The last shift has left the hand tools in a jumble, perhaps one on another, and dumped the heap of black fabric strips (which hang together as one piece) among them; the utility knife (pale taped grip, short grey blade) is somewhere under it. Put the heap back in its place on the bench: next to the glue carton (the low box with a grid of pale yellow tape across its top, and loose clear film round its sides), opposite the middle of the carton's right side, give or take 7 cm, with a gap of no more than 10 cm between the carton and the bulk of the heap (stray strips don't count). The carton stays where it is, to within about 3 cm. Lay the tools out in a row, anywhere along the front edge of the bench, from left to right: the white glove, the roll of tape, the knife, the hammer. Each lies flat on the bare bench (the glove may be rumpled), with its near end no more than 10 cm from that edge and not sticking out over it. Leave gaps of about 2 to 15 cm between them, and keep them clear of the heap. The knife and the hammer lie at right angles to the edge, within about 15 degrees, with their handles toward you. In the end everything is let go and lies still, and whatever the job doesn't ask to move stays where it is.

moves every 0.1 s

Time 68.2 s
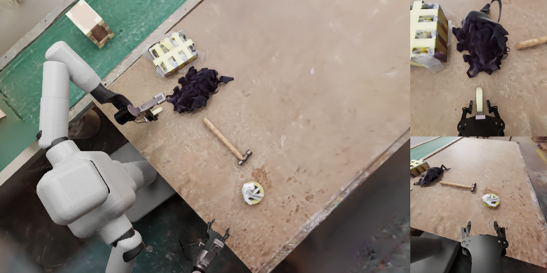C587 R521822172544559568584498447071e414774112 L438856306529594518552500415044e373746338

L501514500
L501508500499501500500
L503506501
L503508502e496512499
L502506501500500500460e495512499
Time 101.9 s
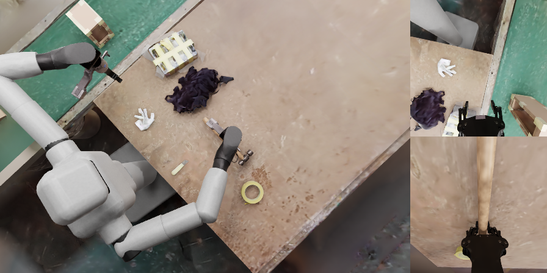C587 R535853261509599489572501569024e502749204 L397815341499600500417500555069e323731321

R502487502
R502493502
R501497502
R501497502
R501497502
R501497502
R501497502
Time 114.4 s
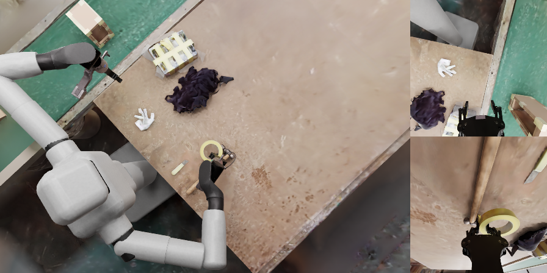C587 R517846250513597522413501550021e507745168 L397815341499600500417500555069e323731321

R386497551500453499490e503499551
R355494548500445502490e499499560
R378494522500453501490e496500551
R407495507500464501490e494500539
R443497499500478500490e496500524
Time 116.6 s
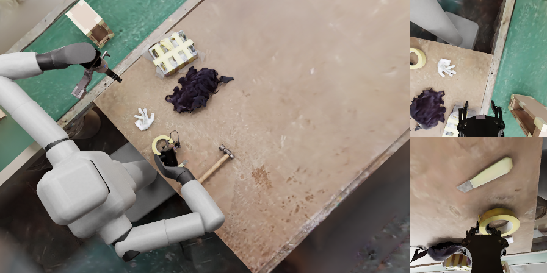C587 R460857265493597525404500472021e505752195 L397815341499600500417500555069e323731321

R499506499500500500520
R499503499500500500520
R499502499500500500517
R500502499500501500505
hold
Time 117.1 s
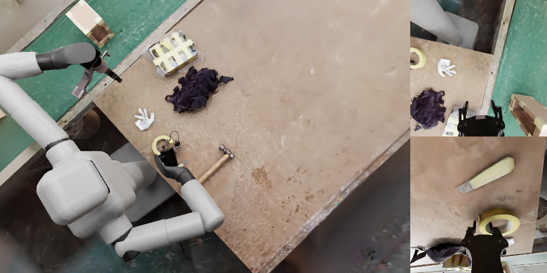C587 R460858265493597525404501472039e505753195 L397815341499600500417500555069e323731321

hold
hold
R500494500
R500488500
R501484501
R501487502
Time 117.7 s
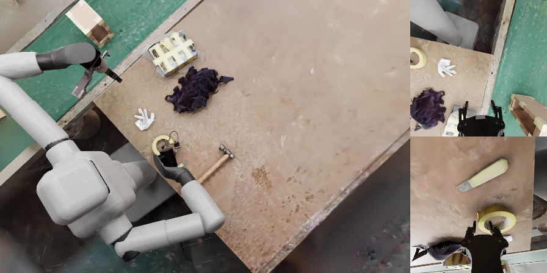C587 R459855264493597525404500473039e505751194 L397815341499600500417500555069e323731321

R501487502500499500532
R501485501500499500532
R501483501501500500522
R501487501501500500506
R502493501
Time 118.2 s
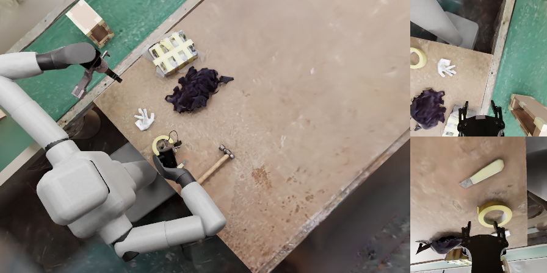C587 R459849264492597525404500472069e506748193 L397815341499600500417500555069e323731321

R501497501
R500498501
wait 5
R502499500500501500500e500501498
R508499500500505501500e502503491
R516498499501510503500e504507481
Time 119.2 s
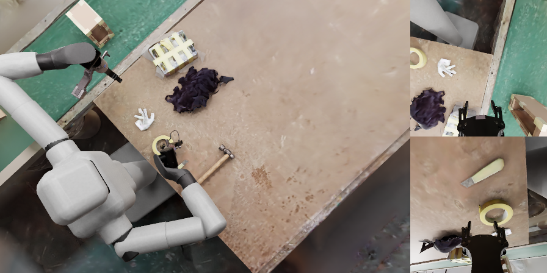C587 R461848265492596526403499476070e506748189 L397815341499600500417500555069e323731321

R525498497502514506500e505510469
R536498494502518507500e504512460
R546498489502522507500e502514452
R555499480501526507500e498514445
R563500470501528507500e493512440
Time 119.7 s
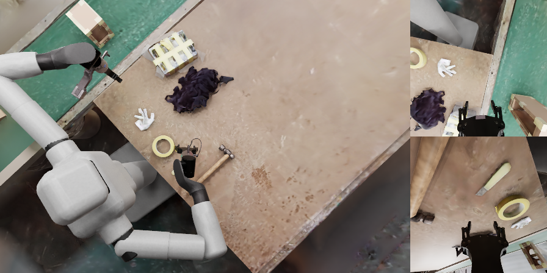C587 R482846259492594532401487512070e506753167 L397815341499600500417500555069e323731321

R571501458501530506500e487508435
R575501444500531505500e481504433
R577500431499532504500e475499434
R576497419499532502500e469493436
R573494407498532499500e464487440
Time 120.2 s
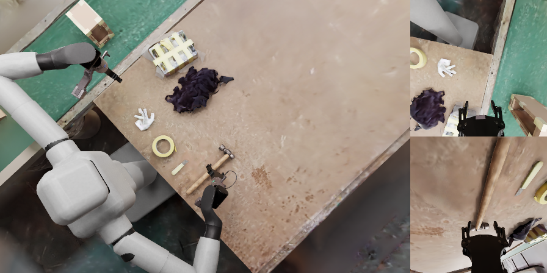C587 R516844232502594535419481556070e497754138 L397815341499600500417500555069e323731321

R567489398496531498500e461482446
R558484395495528497500e460478454
R550478395495526495500e459475461
R540473399495523494500e460473468
R532469408495520494500e464473476
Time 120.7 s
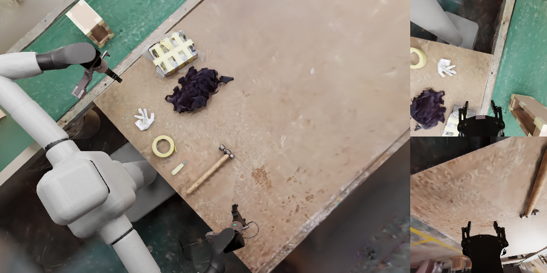C587 R544835182523595522453490588070e477743116 L397815341499600500417500555069e323731321

R523470419494517495500e469474483
R515474434494513496500e475478489
R510479451496510496500e481483493
R505487470497506498500e488490496
R502495487e495496499
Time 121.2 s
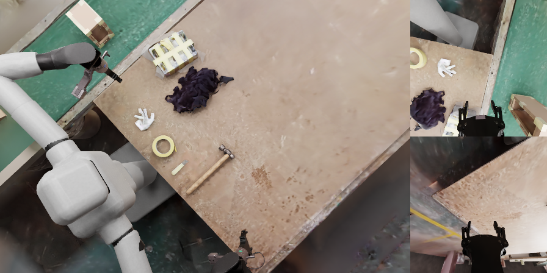C587 R552822154533594510472500596070e466733110 L397815341499600500417500555069e323731321

R501500496
R500501498
R500501498
R500501498
hold
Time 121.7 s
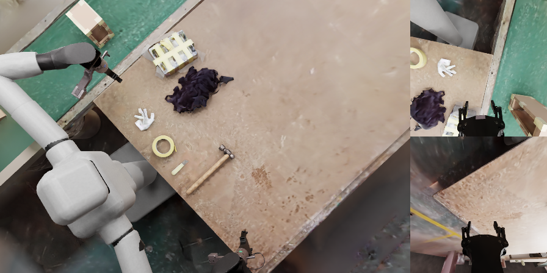C587 R552822153532594509472500596070e466733110 L397815341499600500417500555069e323731321

hold
hold
hold
hold
hold
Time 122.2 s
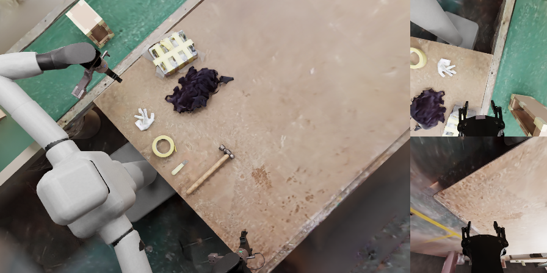C587 R552822153532594509472500596070e466733110 L397815341499600500417500555069e323731321

hold
hold
hold
hold
hold
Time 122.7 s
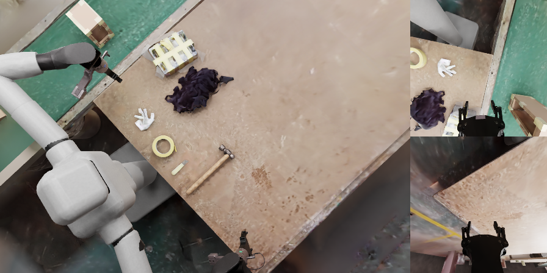C587 R552822153533594509472500596070e466733110 L397815341499600500417500555069e323731321

done
